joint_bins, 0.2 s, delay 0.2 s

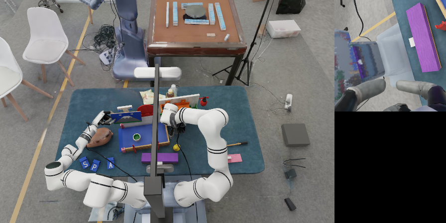R joints 126 -53 2 -89 -53 -63 80, 293 -63 285, -55 34 -76, 72 -28 -64, 14, tips 3 99 117, -12 114 148, -15 79 83, -30 81 74, -49 81 77. L joints -19 -80 -37 -60 129 43 -91, 459 277 223, 7 -100 -3, 100 7 -1, 3, tips 1 97 112, 26 105 139, 27 71 84, 38 80 72, 51 86 60. Camera -151 -24 1290, 52 -2 -85, -4 -100 0

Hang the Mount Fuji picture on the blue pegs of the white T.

128 128 128 128 128 128 128 52 128 128 128 128 128 128 128 128 128 128 128 128 128 128 128 126 122 128 137 128 131 126 0 128 128 128 128 128 128 128 128 128 128 128 128 128 128 128
